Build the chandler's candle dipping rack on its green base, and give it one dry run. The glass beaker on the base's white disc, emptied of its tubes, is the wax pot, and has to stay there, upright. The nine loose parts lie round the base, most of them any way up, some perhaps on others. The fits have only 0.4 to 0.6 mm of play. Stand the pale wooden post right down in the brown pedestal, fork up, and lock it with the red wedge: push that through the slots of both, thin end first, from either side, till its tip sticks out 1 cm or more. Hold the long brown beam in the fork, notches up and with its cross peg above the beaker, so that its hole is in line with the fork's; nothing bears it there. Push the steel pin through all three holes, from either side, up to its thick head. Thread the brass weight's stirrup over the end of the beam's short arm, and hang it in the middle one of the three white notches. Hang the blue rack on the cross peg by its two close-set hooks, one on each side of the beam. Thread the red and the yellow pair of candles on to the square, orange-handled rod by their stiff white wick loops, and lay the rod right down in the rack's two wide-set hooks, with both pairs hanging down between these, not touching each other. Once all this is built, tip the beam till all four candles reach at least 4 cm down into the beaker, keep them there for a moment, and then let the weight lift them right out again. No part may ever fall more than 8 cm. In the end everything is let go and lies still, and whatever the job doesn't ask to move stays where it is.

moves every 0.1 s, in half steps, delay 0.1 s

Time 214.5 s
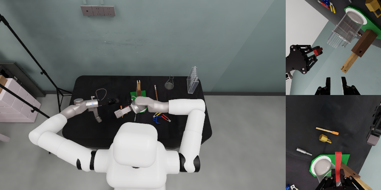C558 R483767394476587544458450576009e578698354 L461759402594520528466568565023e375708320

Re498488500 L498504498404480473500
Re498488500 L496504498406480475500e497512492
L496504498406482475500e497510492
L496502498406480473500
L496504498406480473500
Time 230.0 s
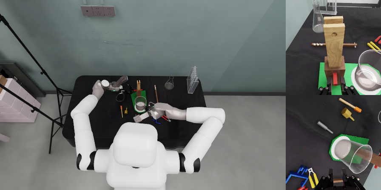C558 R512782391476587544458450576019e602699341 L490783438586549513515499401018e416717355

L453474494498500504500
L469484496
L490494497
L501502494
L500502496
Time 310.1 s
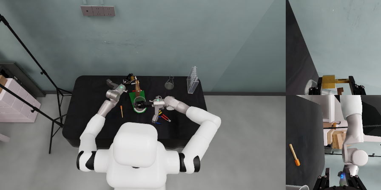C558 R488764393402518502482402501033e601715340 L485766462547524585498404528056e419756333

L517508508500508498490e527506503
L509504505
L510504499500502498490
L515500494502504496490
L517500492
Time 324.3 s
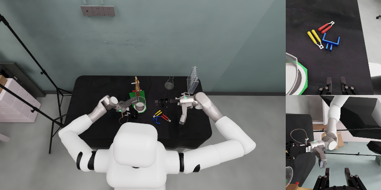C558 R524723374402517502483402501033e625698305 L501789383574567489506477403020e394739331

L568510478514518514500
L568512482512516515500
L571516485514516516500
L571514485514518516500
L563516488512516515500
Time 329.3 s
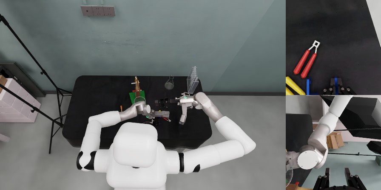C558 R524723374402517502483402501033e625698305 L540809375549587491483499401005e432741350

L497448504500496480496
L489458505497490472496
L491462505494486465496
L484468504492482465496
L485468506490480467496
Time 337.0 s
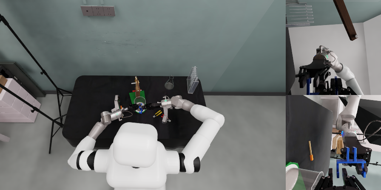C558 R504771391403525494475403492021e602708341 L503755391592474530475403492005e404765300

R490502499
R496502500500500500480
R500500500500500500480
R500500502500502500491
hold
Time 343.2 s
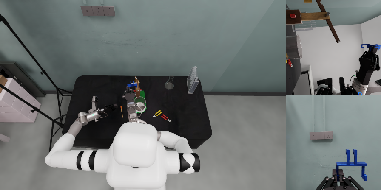C558 R482718405484472595598505518005e565762321 L460761392592474530475403492015e382745300

R544574499445508527497e455534429
R535564494455506524497e463524442
R525548491468504518497e473514457
R515526494481502510497e485508474
R508510497492500503497e493504489
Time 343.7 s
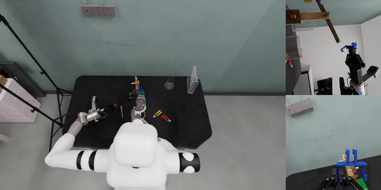C558 R491734405492511599595530505005e555770306 L460761392592474530475403492015e382745300

hold
hold
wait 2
R500516500
R500534500
R498544502
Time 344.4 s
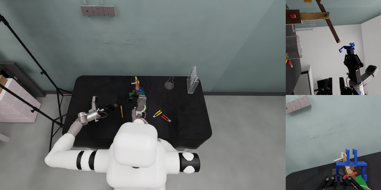C558 R492736405491512599595532504005e555770304 L460761392592474530475403492015e382745300

R498540504
R498532504
R498526504
R498518502
R498514504
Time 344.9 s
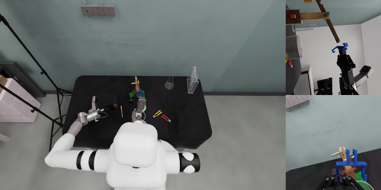C558 R492744406492513599595531504005e558771302 L460761392592474530475403492015e382745300

R497512508
R499514510
R499512510
R499508508
R501502506
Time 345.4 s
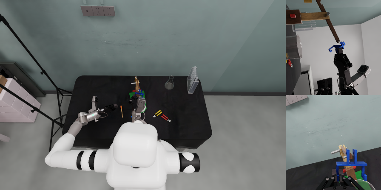C558 R491747408491513599595531504005e558771302 L460761392592474530475403492015e382745300

R500500502
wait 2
R499500506
R499502508
R499502510
R499502510
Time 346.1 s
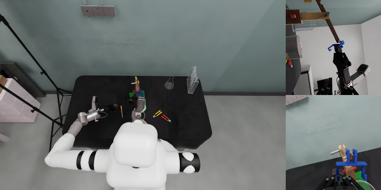C558 R491748409491513599595531504005e558770303 L460761392592474530475403492015e382745300

R499502510
R499502510498500502497
R499502506
R500500502e510496513
R496500498e510496515
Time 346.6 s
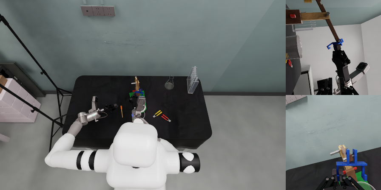C558 R491749411491514599595532504005e558770304 L460761392592474530475403492015e382745300

R496498498
R494500499
R496502498
R500504498499496490497
R503506496498490480497
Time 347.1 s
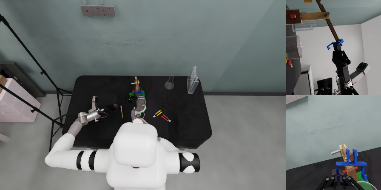C558 R490749411491514599595531504005e559769306 L460761392592474530475403492015e382745300

R507504495497488478497
R507504495499488478497
R507504495499488478497
R509506495497488476497
R509504495497488478496
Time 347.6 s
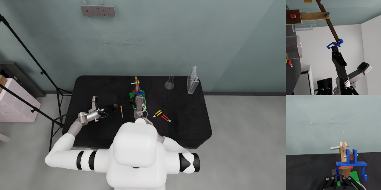C558 R492751410484519597598511514005e567768308 L460761392592474530475403492015e382745300

R507502495499488478497
R504502500500494486496
R498500504
R497502506
R497502506
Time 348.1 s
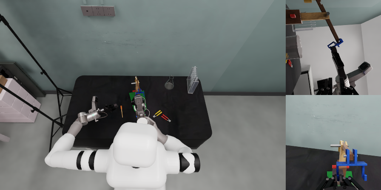C558 R493752410481522596598499520005e571766310 L460761392592474530475403492015e382745300

R497504506
R497506504
R497508506513502505497
R497510508527502507497
R499522508531502502497
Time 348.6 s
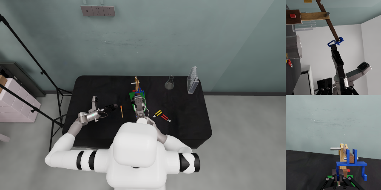C558 R492752412481514597598501519005e572766311 L460761392592474530475403492015e382745300

R499524508529504503497
R498518504514502502497
R497516506516500502497
R497508510527500505497
R497512510529500503497
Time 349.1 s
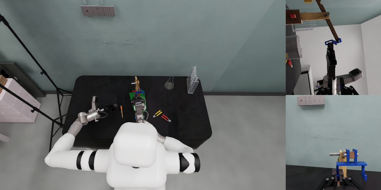C558 R493754414483490598599501517005e573766310 L460761392592474530475403492015e382745300

R497504510531500502496
R497504506518500502497
R498504502
R498500500
hold
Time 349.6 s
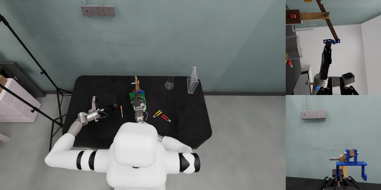C558 R492755415484474595599500517005e571766311 L460761392592474530475403492015e382745300

hold
R500500500500500500514
R500500500500500500511
R500500500500500500508
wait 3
R502504486 L490504499497502508509
R505508471 L479506496494502517509
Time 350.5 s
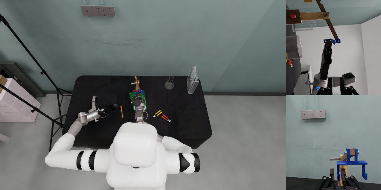C558 R492755415484473595599500517015e571766311 L460761392592475530476403492016e381744300

R507516455 L467508496493502525506
R508518449 L461508493492504531500
R506514467 L453510494490504535500e462422499
R503506488 L451510494490502537500e464418498
L447520494491500539500
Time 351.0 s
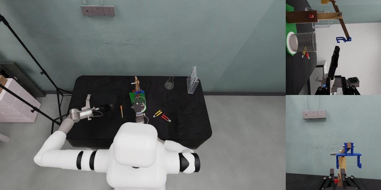C558 R493757407483474595599500517015e574767306 L452763391596497529497400500023e374732299

L445520495490498537500
L442528505490496533500
L441536513492494531500
L463524513496496519500
L476522515495500513500
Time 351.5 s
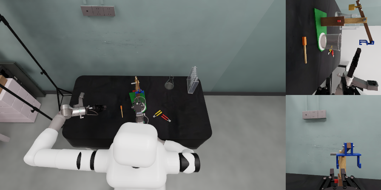C558 R493757406483474595598500517015e574767306 L437770392590532530530405509023e370720297

L476534521494500515500
L486522518535516522500e504504514
L497506508574534527500e498490500
L504496498592544529500
L505496491597550533500
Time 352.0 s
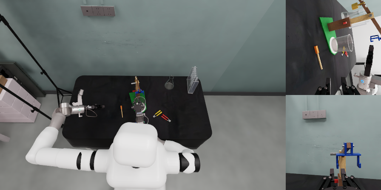C558 R493757406483474595598500517015e574767306 L432775396586540531547415478023e370721299

L505502487593548533500
L503502494584542528500
L501504494582540528500
L500504498584538528500
L500504498582538528500
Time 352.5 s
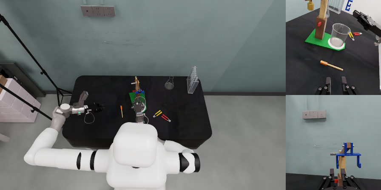C558 R493757406483474595599500517015e574767306 L433775395587541529538481410023e370720298

L500504500582538528500
L500500502584538526500
L498500502584538526500
L498500504584538526500
L500498504584538526500
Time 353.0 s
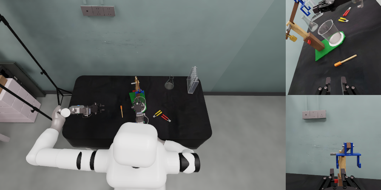C558 R493757406483474595599500517015e574767306 L433775395586542529497560420023e371723299

L500496504584538526500
L500494504588540526500
L508506513553532520500
L515520520522530517500e506476568
L524526531494526519500e508440602
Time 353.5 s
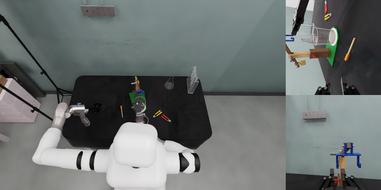C558 R493757406483474595599500517015e574767306 L434777396586544527465588470023e374728303

L525536537483524528500e519412627
L525534539480526537500e535392639
L525532541479528543500e557372652
L517528540478528551500e577360654
L509524541479526557500e603352651
